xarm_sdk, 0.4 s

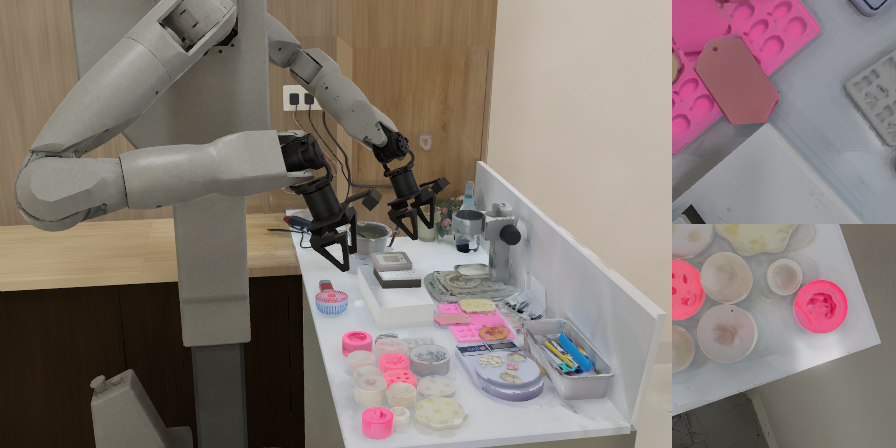R 255 -381 346, 39 -14 -91, -34 -94 0, 89. L 496 -19 253, 33 -28 -90, -65 -76 0, 89. Base. Camera 23 -1748 918, 14 93 -34, 99 -15 0
right.set_servo_cartesian([255.0, -380.9, 346.4, -179.8, -24.5, -20.1])
right.set_gripper_position(839)
left.set_servo_cartesian([495.6, -19.1, 253.5, -179.9, -25.3, -40.6])
left.set_gripper_position(838)
base.move(0.0, 0.0, 0.0)

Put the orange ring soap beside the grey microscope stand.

right.set_servo_cartesian([255.0, -380.9, 346.4, -179.9, -24.6, -20.1])
left.set_servo_cartesian([495.7, -19.1, 253.5, -179.9, -25.3, -40.7])
base.move(19.8, -1.1, 0.1)
